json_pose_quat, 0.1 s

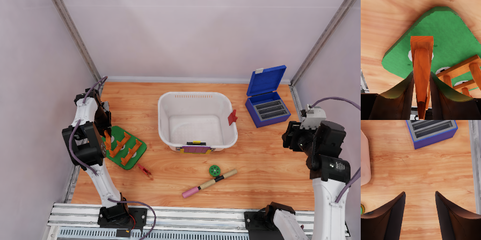R 266 -345 263, 81 -3 -58, -4 -100 0, 44. L 360 431 59, 2 0 -100, 23 -97 1, 21. Camera -89 48 970, 51 3 -86, 3 -100 -1
{"right": {"position": [0.266, -0.345, 0.263], "rotation": [0.007, 0.889, -0.016, 0.457], "gripper": 0.044}, "left": {"position": [0.360, 0.431, 0.059], "rotation": [0.002, 0.993, 0.117, 0.010], "gripper": 0.021}}

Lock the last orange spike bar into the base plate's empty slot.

{"right": {"gripper": 0.043}, "left": {"position": [0.368, 0.435, 0.045], "rotation": [0.003, 0.992, 0.126, 0.006], "gripper": 0.000}}
